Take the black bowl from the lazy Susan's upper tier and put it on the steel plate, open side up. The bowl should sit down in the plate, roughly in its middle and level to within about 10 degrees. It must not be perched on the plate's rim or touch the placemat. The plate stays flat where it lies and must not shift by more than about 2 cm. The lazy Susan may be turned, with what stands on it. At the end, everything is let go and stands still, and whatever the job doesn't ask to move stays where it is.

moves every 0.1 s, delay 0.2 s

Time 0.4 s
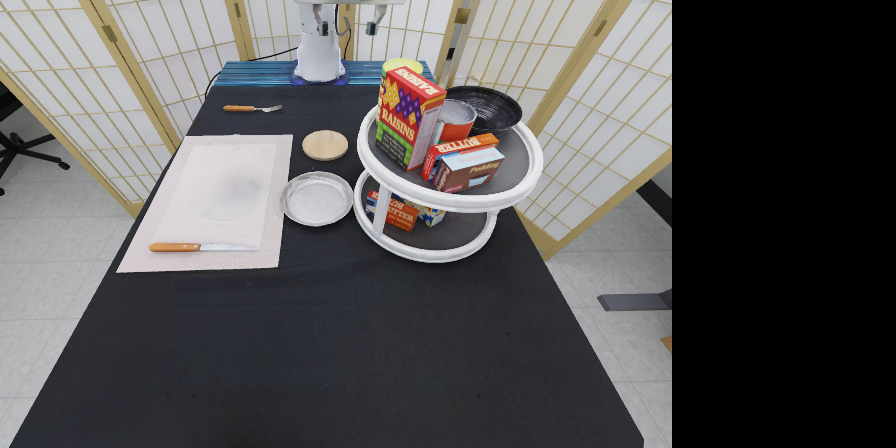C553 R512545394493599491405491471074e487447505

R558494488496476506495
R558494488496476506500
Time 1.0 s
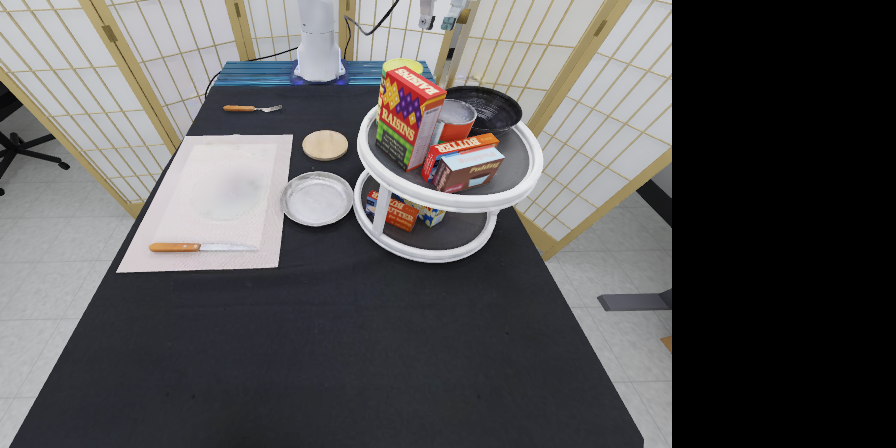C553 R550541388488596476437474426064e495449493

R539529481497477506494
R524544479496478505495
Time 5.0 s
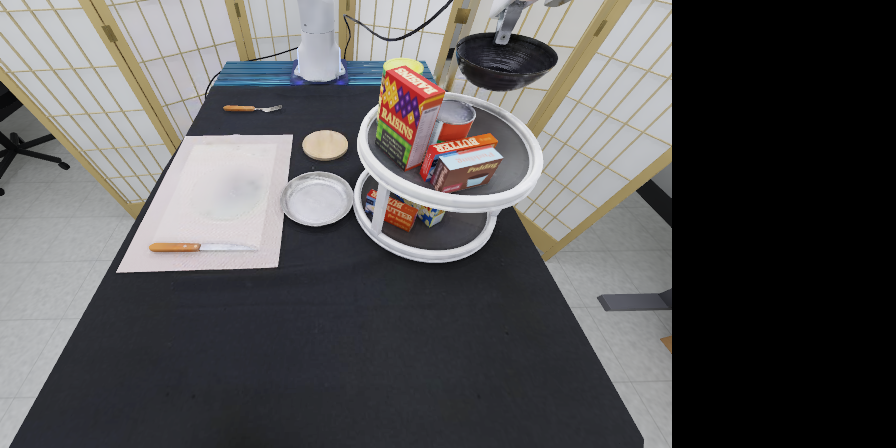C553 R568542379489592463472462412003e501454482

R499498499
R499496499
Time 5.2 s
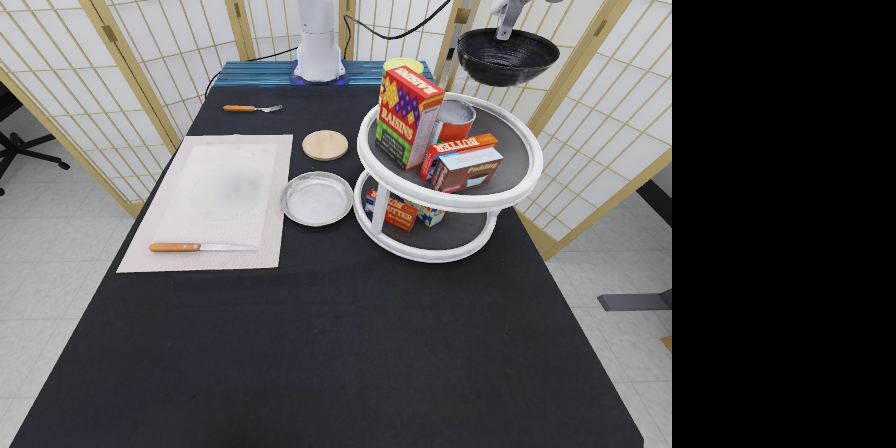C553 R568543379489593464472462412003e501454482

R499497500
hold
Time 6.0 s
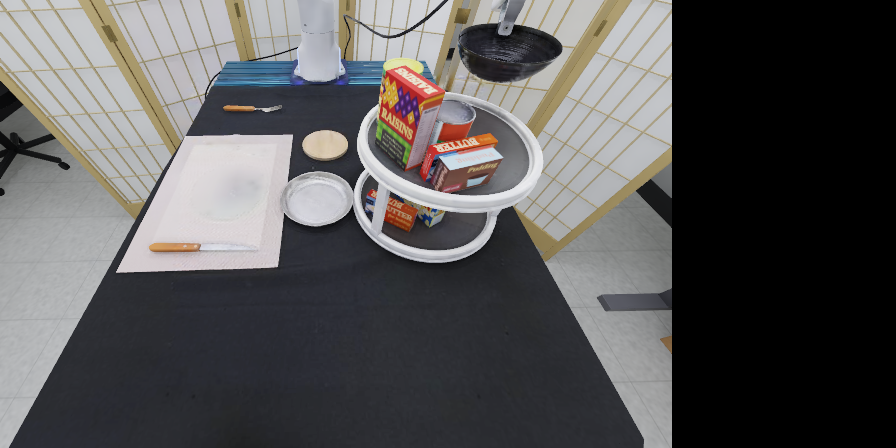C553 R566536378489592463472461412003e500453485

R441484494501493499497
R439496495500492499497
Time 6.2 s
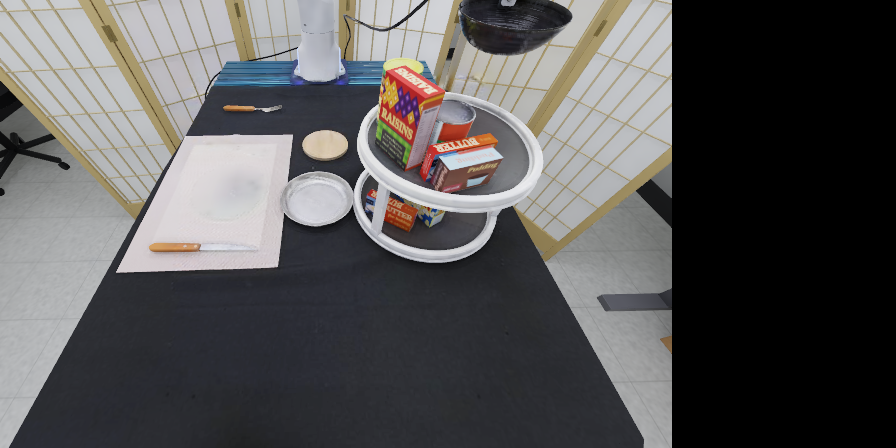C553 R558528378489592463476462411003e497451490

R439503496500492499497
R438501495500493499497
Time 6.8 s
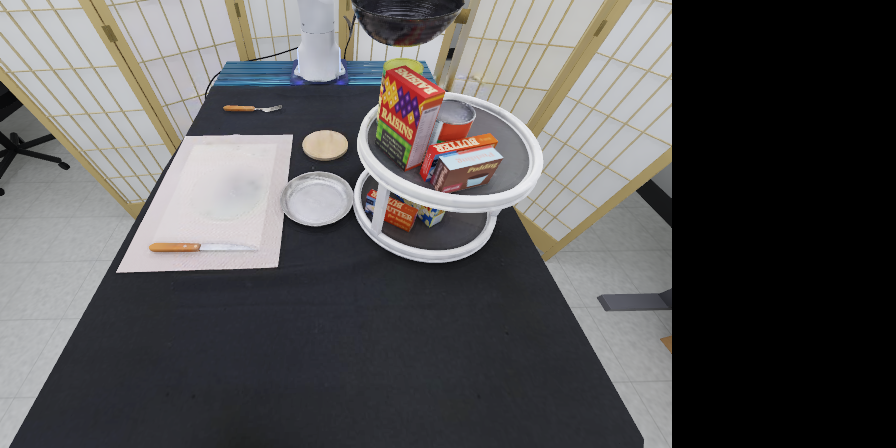C553 R518527374495593462491462408003e488447501

R440507495500492499497
R442515495500492499497
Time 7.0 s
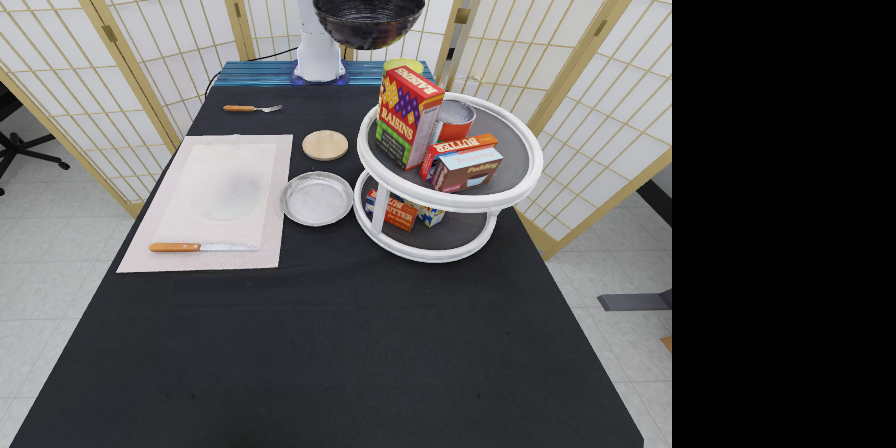C553 R504527373498593462496462407003e486447503

R455534495499494500497
R465549494499495500497
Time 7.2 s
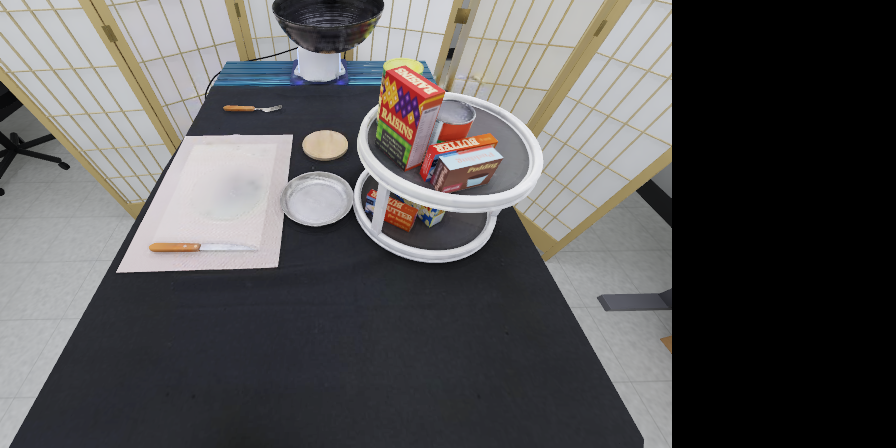C553 R492530372501593463501463407003e484447502

R484562496499497500497
R491563496
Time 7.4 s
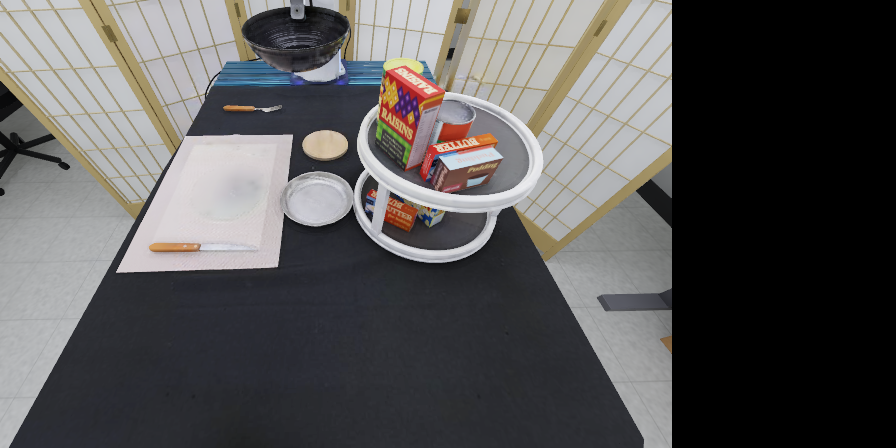C553 R484540372501593463505463407003e483448497

R499562498
R501563498
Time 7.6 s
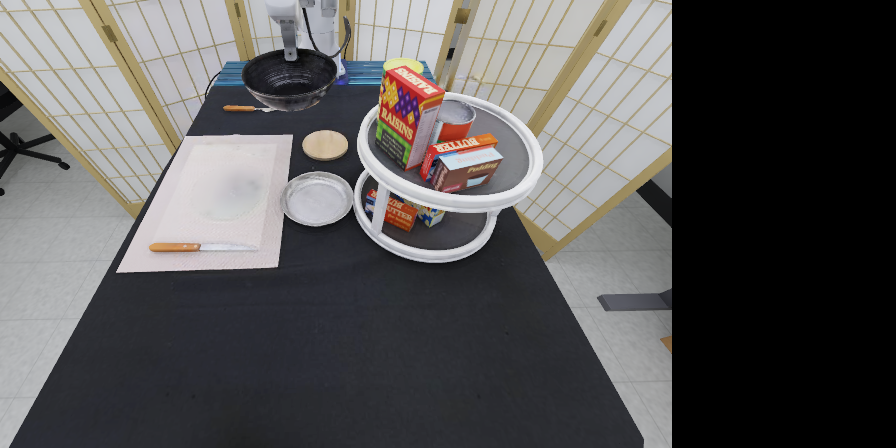C553 R482553371502593462505462407003e484450489

R501563498
R501563497
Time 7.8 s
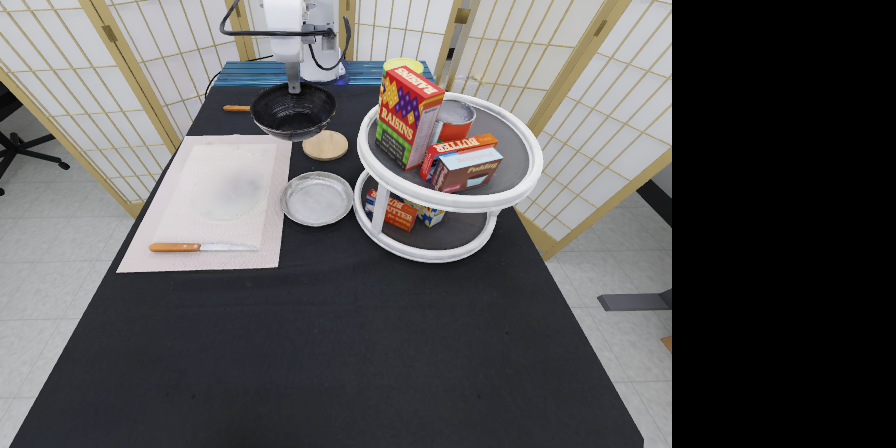C553 R482567372502593463505462407003e486453480

R501561496
R502559496
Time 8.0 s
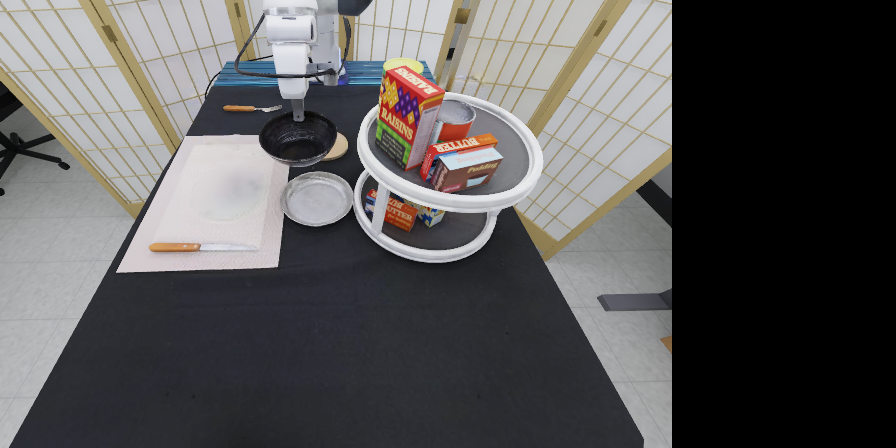C553 R482580372502593463505462407003e486458470

R502546496
R502534497
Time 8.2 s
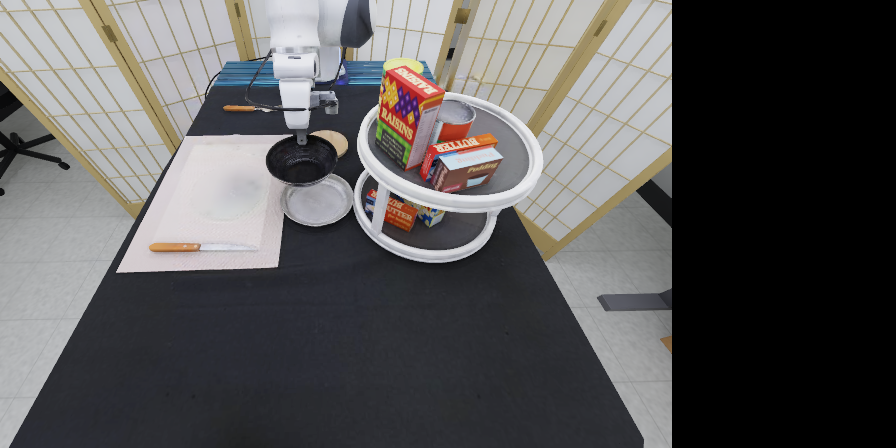C553 R482593372502593463505463407003e485464461

R502514497
R501503498
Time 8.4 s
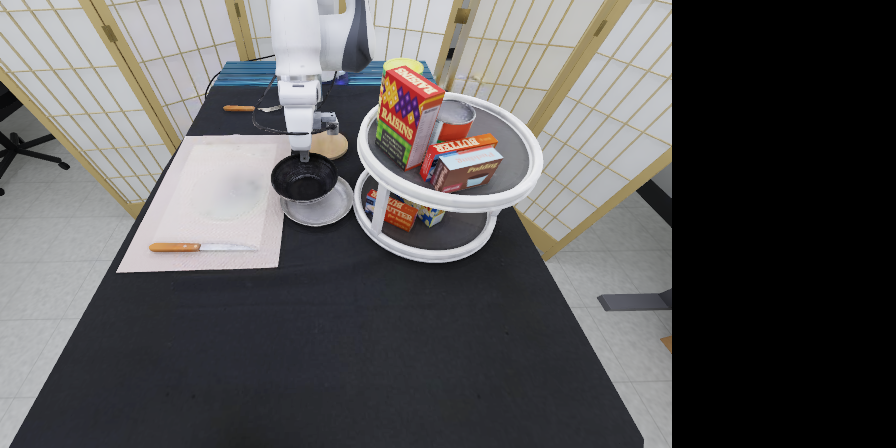C553 R483601371502593462505462408003e483469455

R500498498
hold
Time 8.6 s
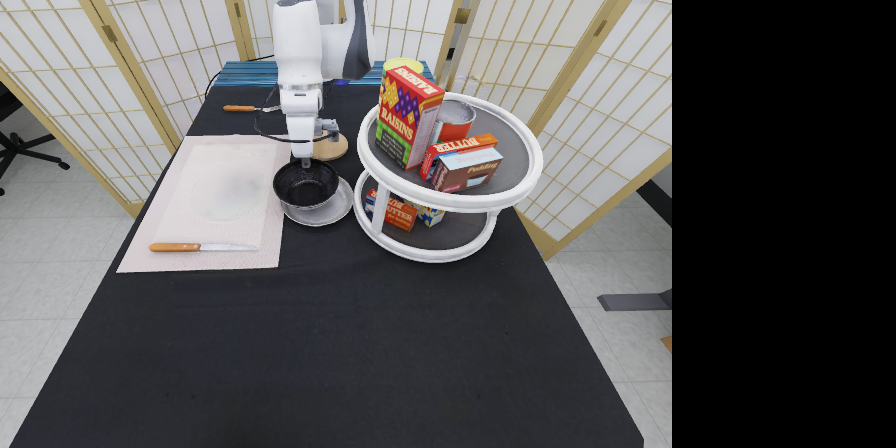C553 R483602371502592462505462408003e483470454

hold
hold
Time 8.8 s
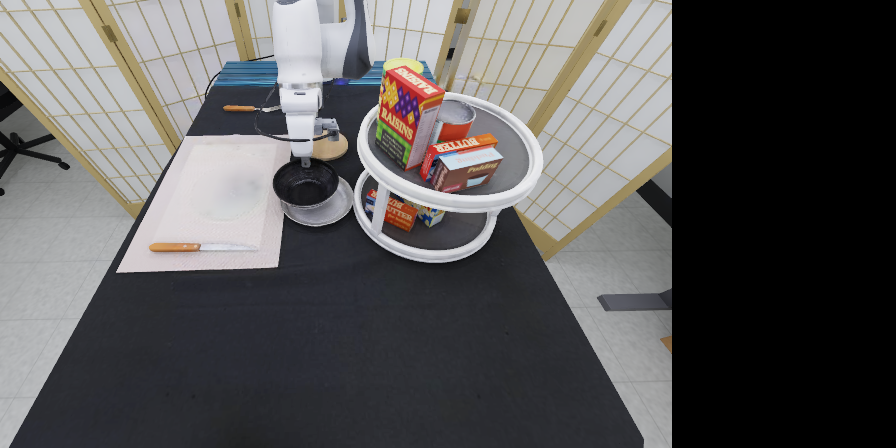C553 R483601371502592462505462408003e483470454

R503503499
R505505499
R504505498
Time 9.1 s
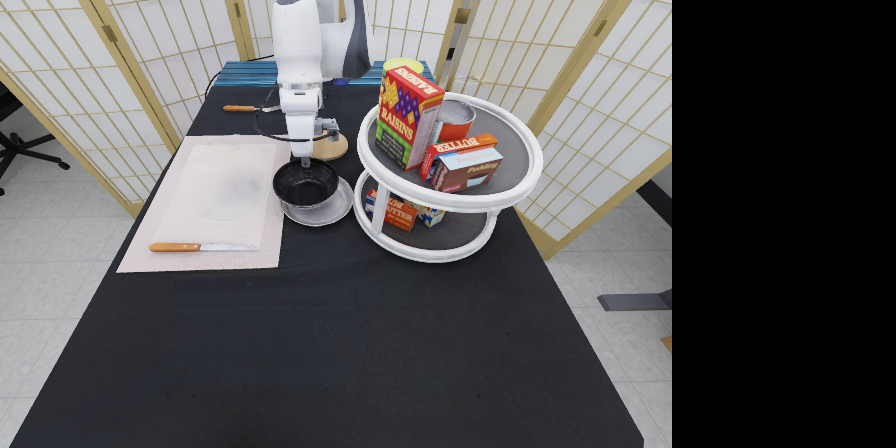C553 R483601371502592462505462408003e483470454

R504504498
R503504498
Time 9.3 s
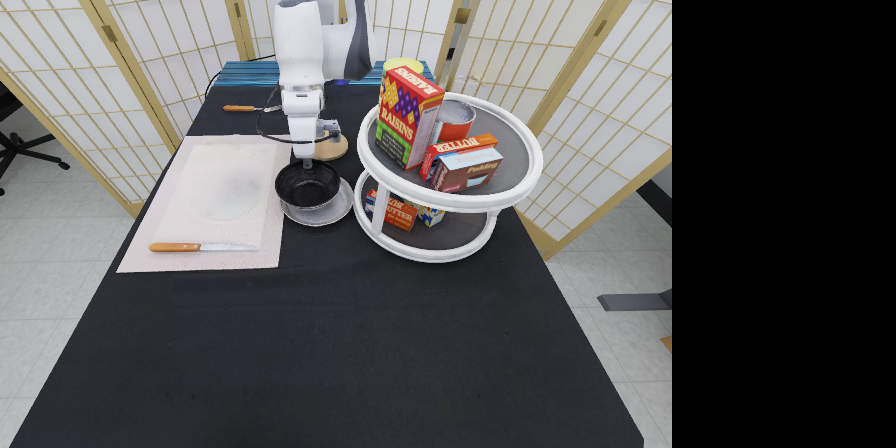C553 R484603371502593462505462408003e483471453

R504504499
R504505499
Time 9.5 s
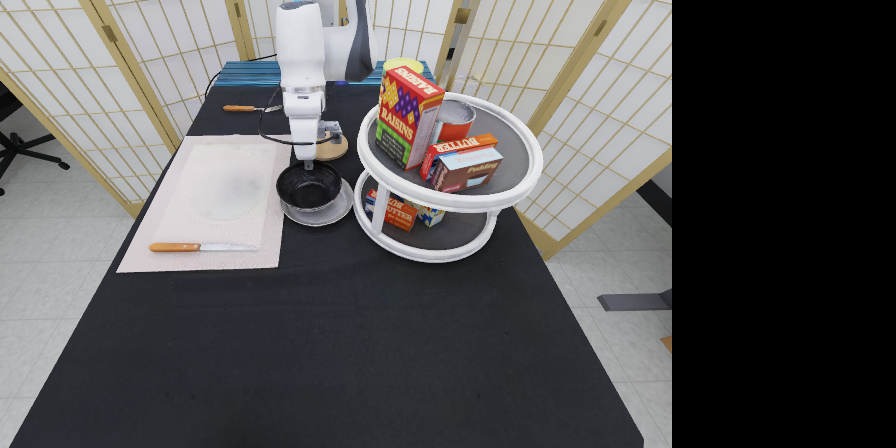C553 R485603371502593462505462408003e484471453

R504505499
R503504498
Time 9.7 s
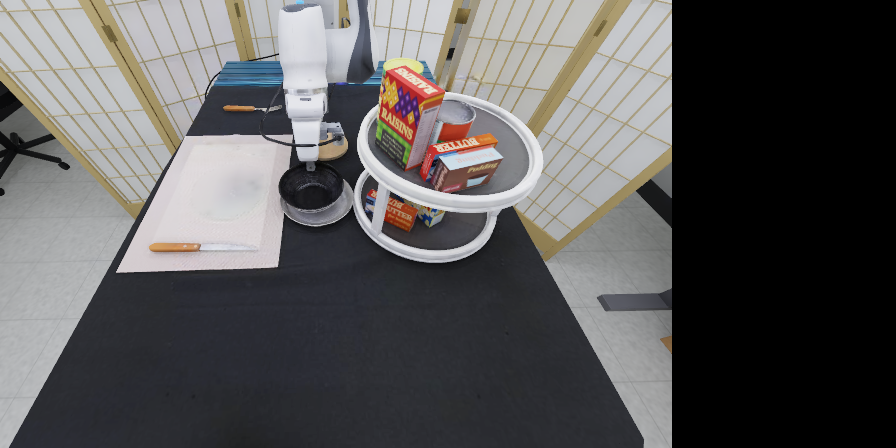C553 R486604371502593462505462408003e484472452

R501505498
R500506499
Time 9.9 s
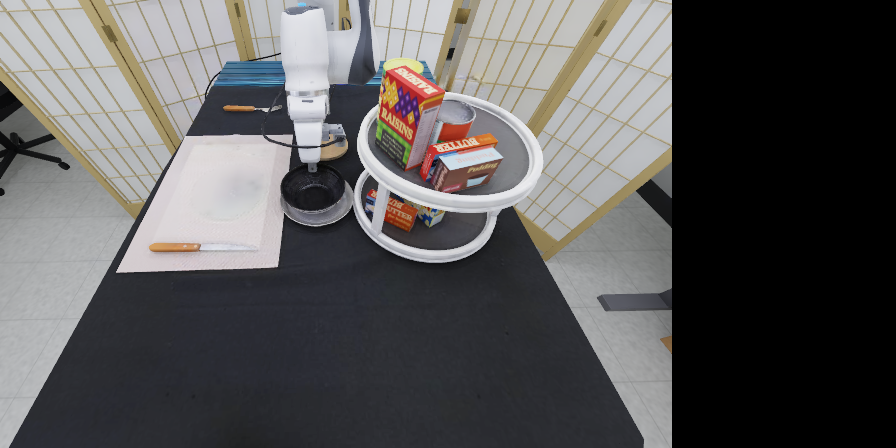C553 R487605371502593462505462408003e485473451

R501506499499500500497
R501506499
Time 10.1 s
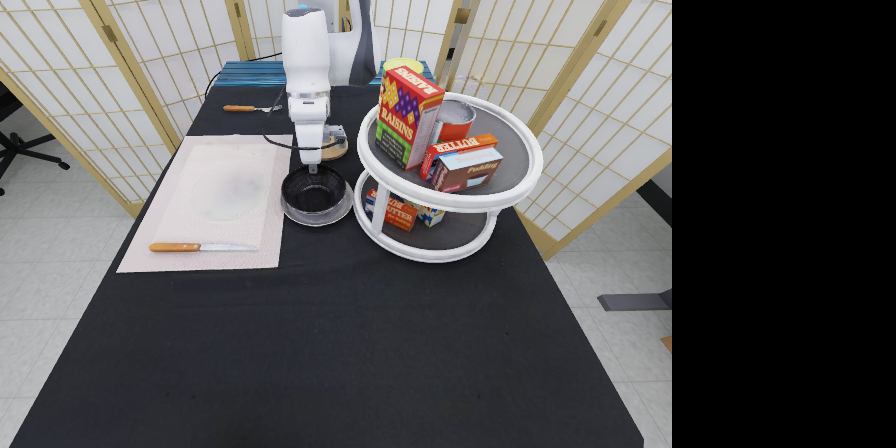C553 R487606371502593462505462408003e485473451

R501507499
R499507500
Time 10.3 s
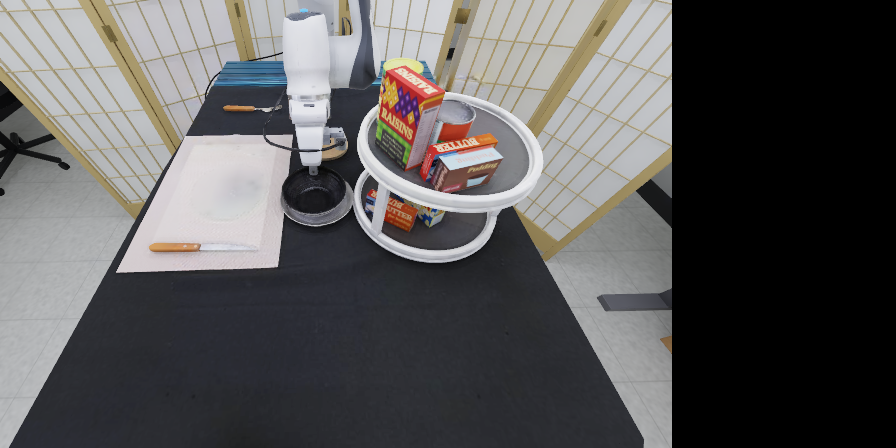C553 R487607370502592461505461408003e485474450

R500500500
R500500500
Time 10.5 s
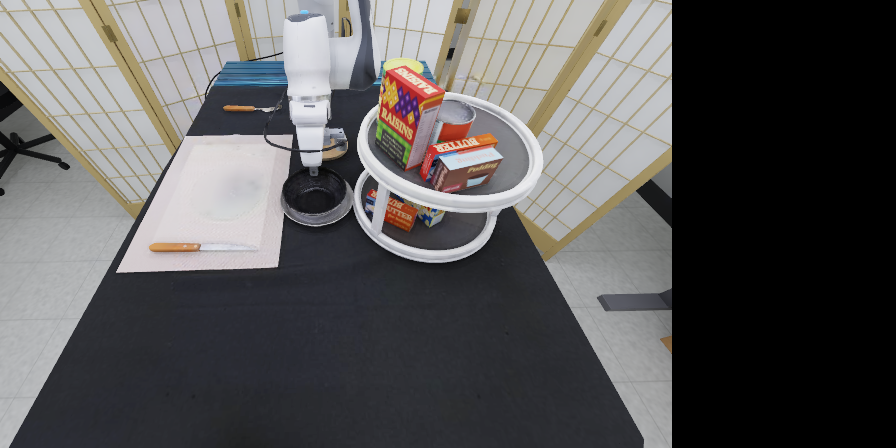C553 R487607370502592461505461408003e484475450

hold
hold
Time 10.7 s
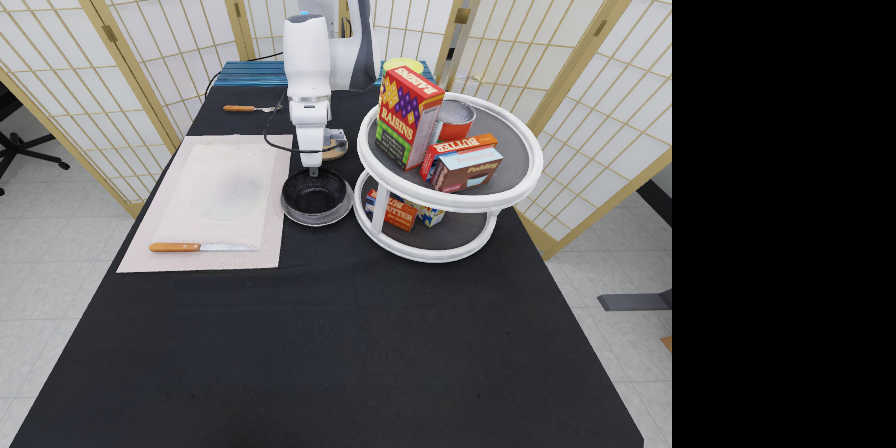C553 R487607370502592461505461408003e484475450

hold
R500501500499500500514
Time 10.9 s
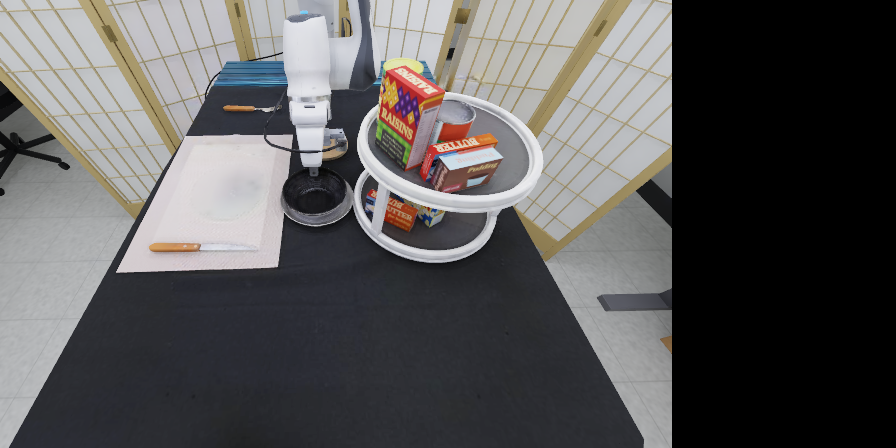C553 R487607370502592461505461408003e484475450

R500501500499500500514
R500501500500500500509
hold
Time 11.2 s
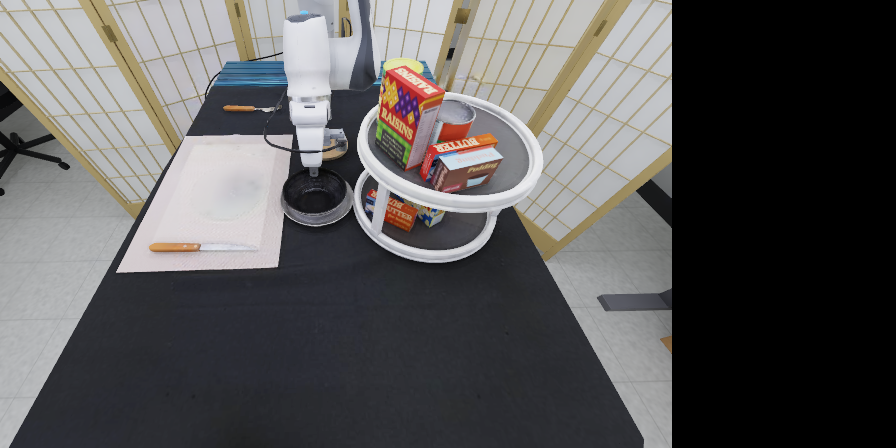C553 R487607370502592461505461408015e484475450

hold
hold
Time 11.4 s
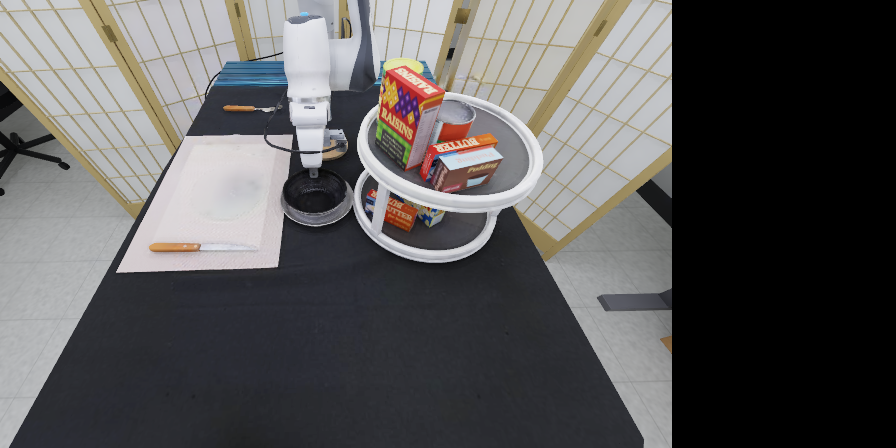C553 R487608370503592461505461408015e484475449

R499491504
R499482508
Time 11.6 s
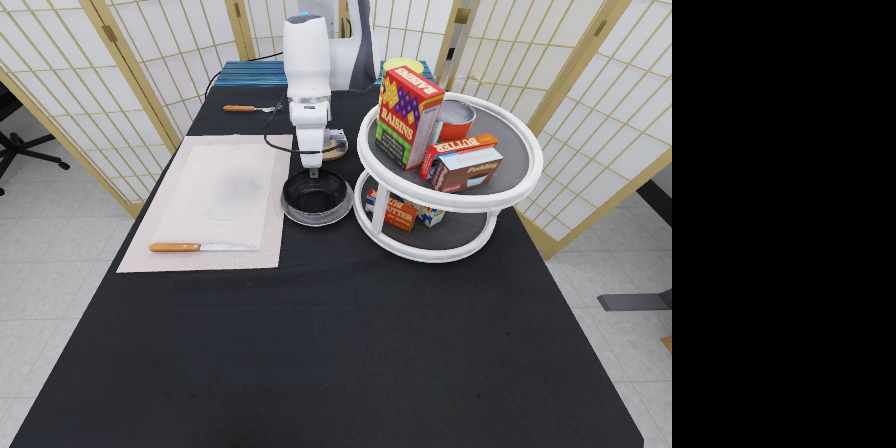C553 R487607370503592461505461408015e484475450

R497468513500500500540
R496462514500500500540
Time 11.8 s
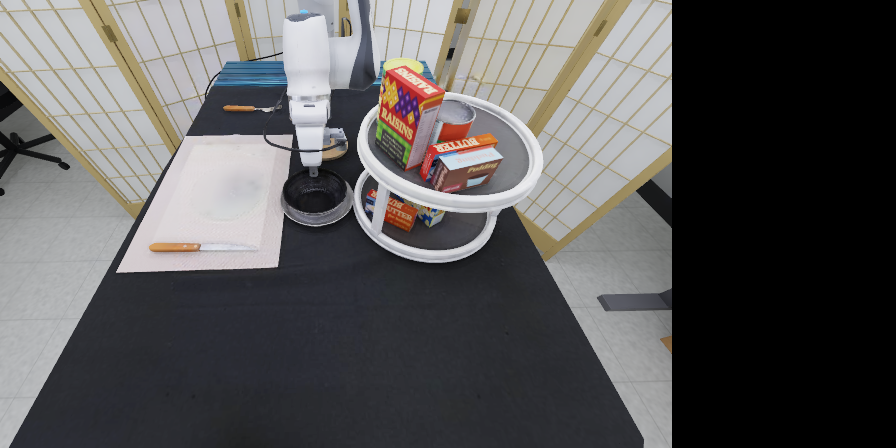C553 R487604371502592461505461408015e484472452

R492460511500500500540
R489461508501500500531
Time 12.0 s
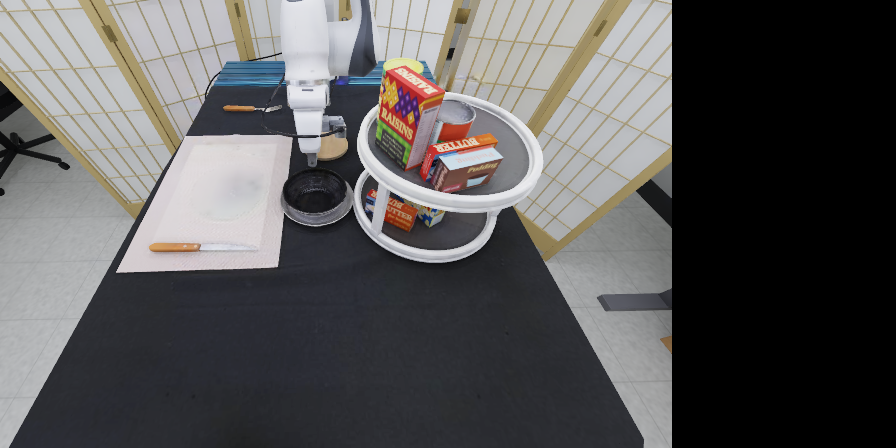C553 R486596374502592460505460408048e484466458

R489468506501500500518
R491473505501500500506
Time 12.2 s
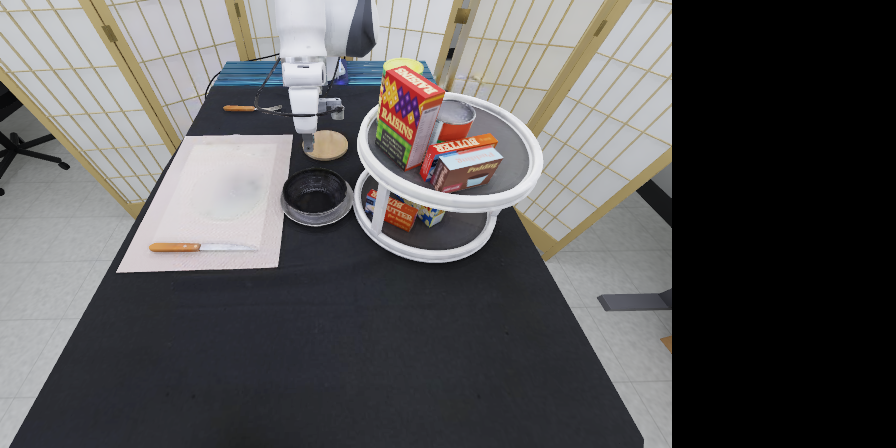C553 R484588375502592460505460408073e484461465

R497488503
R499497501
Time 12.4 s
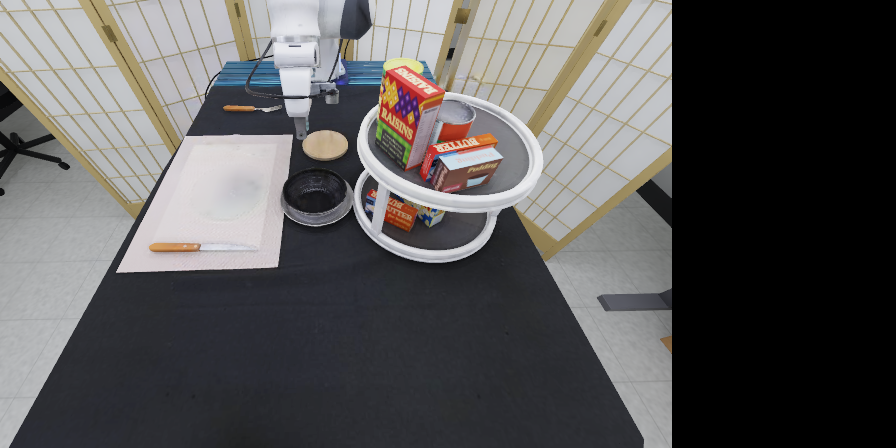C553 R482582376502592461505461408078e484458471

R501503500
hold
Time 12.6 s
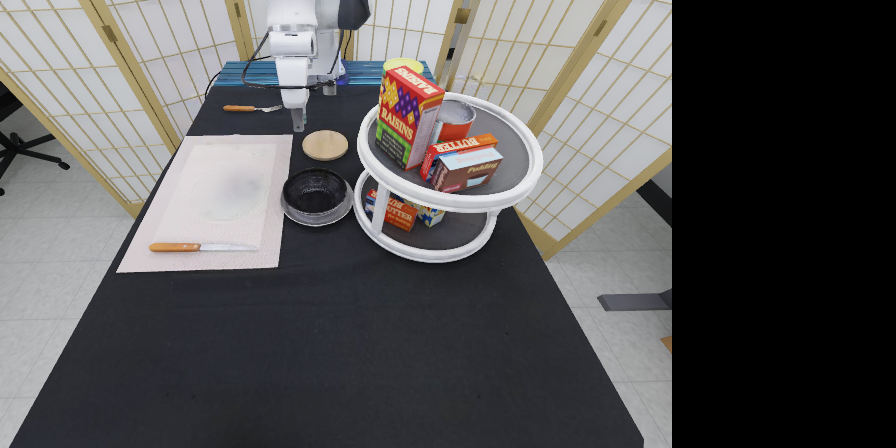C553 R482581376502592461505461408079e484457472

hold
hold
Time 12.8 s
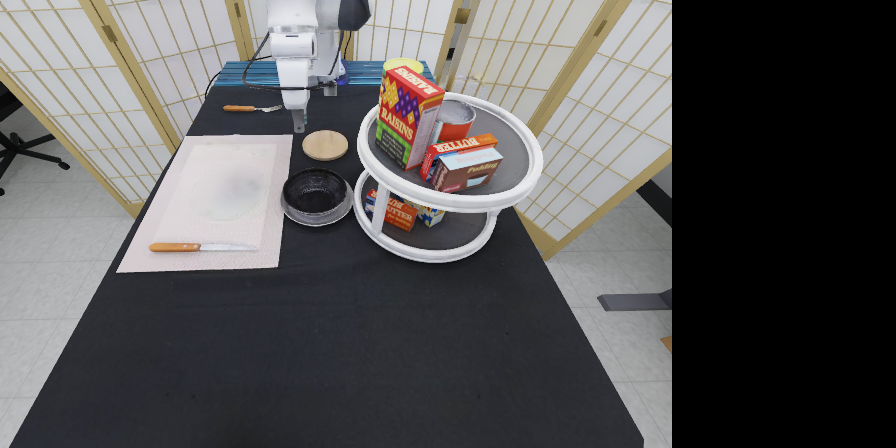C553 R482581376502592461505461408079e484457472

hold
hold
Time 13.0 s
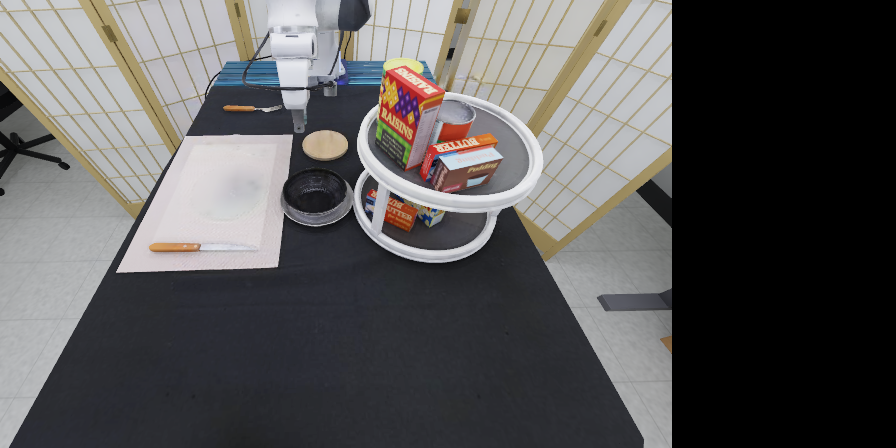C553 R482581376502592461505461408079e484457472

hold
hold
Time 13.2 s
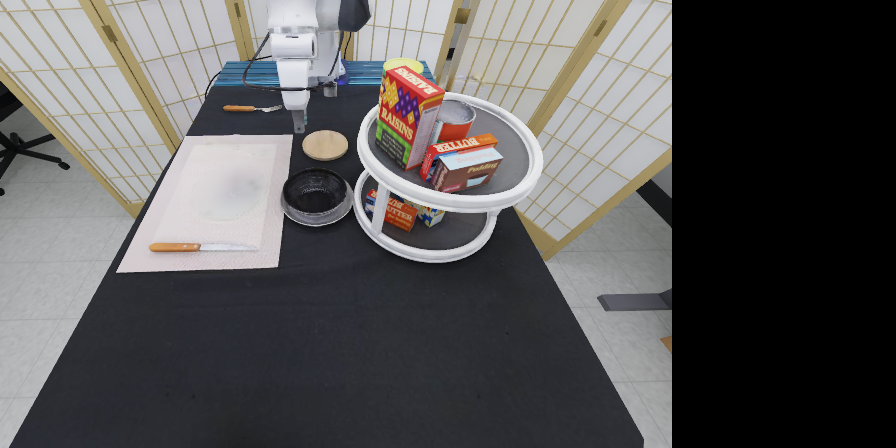C553 R482581376502592461505461408079e484457472

hold
hold
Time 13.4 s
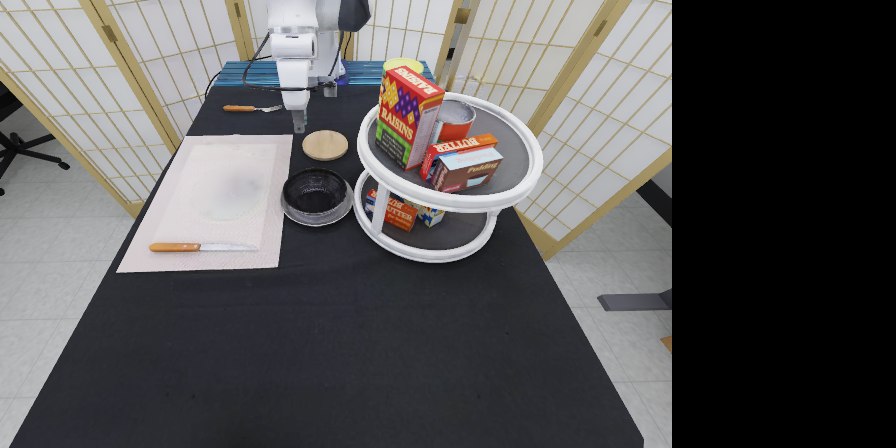C553 R482581376502592461505461408079e484457472

hold
hold
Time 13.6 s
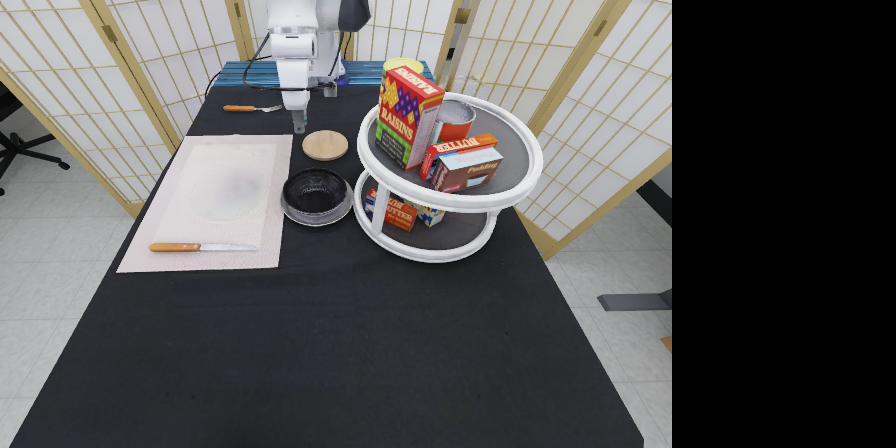C553 R482581376502592461505461408079e484457472

hold
hold
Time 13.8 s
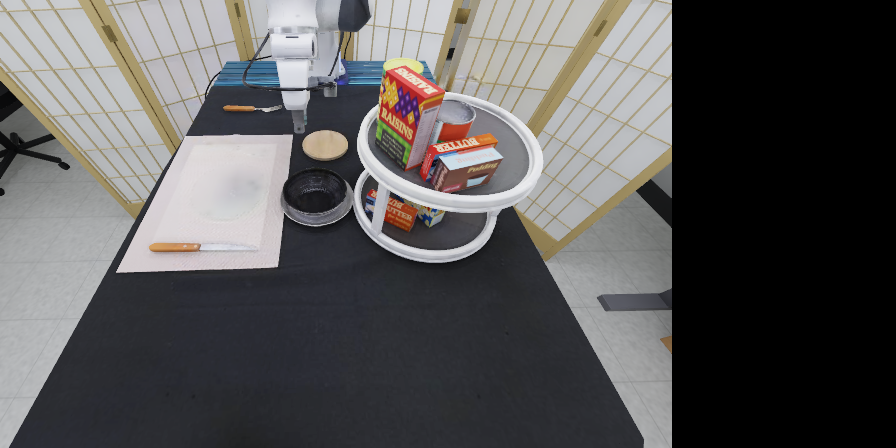C553 R482581376502592461505461408079e484457472

done
